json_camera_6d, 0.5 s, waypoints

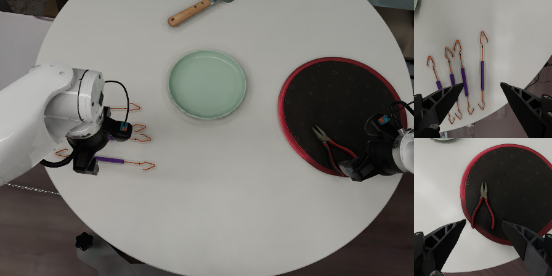R 309 37 863, -25 9 96, 80 -55 26, 75. L -223 24 842, -5 36 93, -12 92 -37, 74. Camera 865, 5 -36 -93
{"right": {"position": [0.309, 0.037, 0.863], "rotation": [-0.551, -0.832, -0.068, 0.796, -0.549, 0.255], "gripper": 0.075}, "left": {"position": [-0.223, 0.024, 0.842], "rotation": [0.992, 0.127, 0.007, -0.116, 0.923, -0.367], "gripper": 0.074}}

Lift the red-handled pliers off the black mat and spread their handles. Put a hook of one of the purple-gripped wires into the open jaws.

{"right": {"position": [0.309, 0.048, 0.886], "rotation": [-0.540, -0.839, -0.061, 0.805, -0.537, 0.252], "gripper": 0.022}, "left": {"position": [-0.221, 0.036, 0.868], "rotation": [0.992, 0.124, 0.004, -0.114, 0.922, -0.370], "gripper": 0.026}}
